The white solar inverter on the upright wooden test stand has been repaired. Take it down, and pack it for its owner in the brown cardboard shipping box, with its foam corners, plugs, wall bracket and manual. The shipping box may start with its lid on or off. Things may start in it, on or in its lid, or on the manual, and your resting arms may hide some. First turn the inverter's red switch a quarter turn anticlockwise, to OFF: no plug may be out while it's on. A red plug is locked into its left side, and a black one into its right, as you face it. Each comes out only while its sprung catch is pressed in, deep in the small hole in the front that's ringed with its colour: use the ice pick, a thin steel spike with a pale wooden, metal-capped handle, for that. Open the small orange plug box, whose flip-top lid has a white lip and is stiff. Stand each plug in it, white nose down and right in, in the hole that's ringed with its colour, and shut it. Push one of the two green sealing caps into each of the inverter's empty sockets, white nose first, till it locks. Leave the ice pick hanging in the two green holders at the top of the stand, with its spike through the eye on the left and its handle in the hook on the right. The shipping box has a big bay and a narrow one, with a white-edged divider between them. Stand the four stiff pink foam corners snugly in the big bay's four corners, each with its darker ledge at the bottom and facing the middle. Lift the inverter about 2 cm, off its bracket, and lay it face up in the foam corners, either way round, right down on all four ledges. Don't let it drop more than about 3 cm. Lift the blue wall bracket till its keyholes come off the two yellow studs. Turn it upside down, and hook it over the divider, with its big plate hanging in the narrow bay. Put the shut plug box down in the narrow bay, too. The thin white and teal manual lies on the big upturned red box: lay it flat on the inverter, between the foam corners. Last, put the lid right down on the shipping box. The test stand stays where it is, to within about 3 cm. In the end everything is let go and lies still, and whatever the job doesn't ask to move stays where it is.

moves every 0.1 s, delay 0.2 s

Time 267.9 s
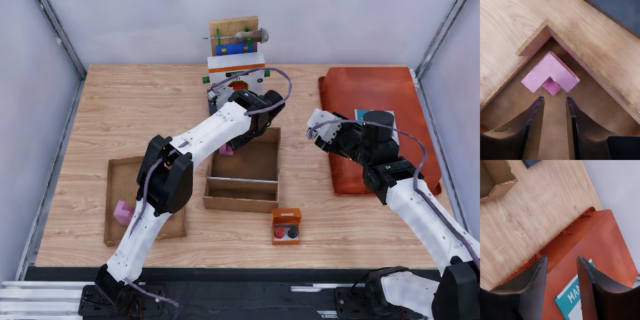C559 R556690383456541580548436560031 L493724396459577549576500565022

L501525501503500503500
L501522501503500503500
L500515500502500504500
L499510499502500505500
L499509499501500504500
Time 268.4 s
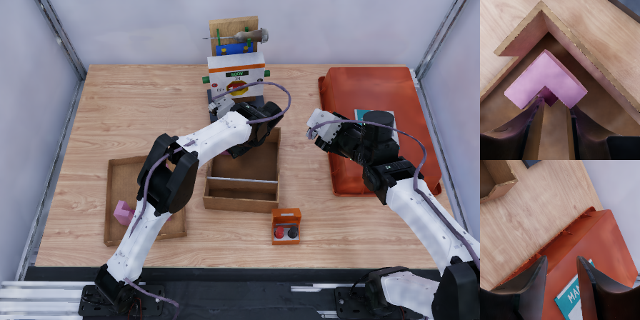C559 R556690383456541580548436560031 L493733396459576550576498565022

L498509497500500504500
L494509499499500505500
L490509501499500505500
L490509501499500505500
L488509501499501504500
